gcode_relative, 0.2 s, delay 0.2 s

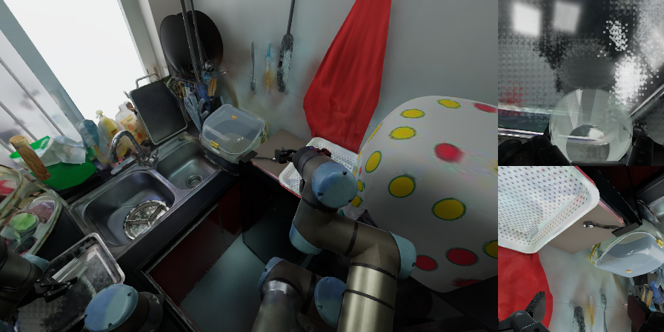R 376 -228 617, 85 1 -52, -1 100 1, 88. L 136 602 223, 60 -35 -72, 50 87 0, 69. Camera -115 -70 1104, 66 -1 -75, -2 -100 0

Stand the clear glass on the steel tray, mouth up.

T2 G91 G1 X-0.1 Y-0.3 Z-0.3 A-0.2 B0.1 C0.0 S28.3
